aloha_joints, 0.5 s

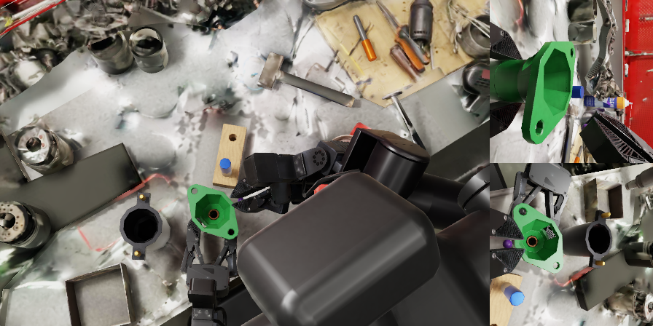R joints 9 -31 38 -145 20 68 47, 247 -3 157, 19 60 -78, 94 -35 -3, 11. L joints 30 20 -25 -84 -1 -32 -2, 260 51 51, 81 -53 -26, -55 -84 0, 50. Camera 99 71 1203, 19 -11 -98, -49 -87 0
[0.528, 0.341, -0.432, -1.470, -0.009, -0.559, -0.027, 0.48, 0.159, -0.547, 0.655, -2.539, 0.350, 1.186, 0.828, 0.10]

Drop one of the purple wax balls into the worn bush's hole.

[0.530, 0.342, -0.431, -1.473, -0.008, -0.551, -0.026, 0.07, -0.046, -0.489, 0.831, -2.443, 0.379, 1.229, 0.869, 0.00]
